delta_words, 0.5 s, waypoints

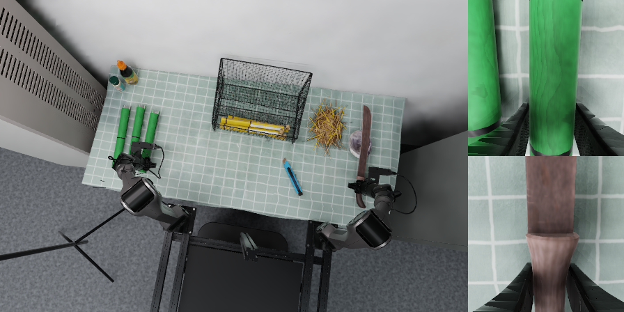R 531 1285 118, 1 98 22, 99 2 -15, 26. L -388 1290 216, 3 98 17, 99 -1 -14, 34. Camera 1308, 0 98 19, 100 0 0

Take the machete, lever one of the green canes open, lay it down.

R left 31 up 81 away 6 tipaway 3 ccw 4 tipright 1 close 26 L right 22 up 60 near 21 tipaway 7 cw 6 close 34
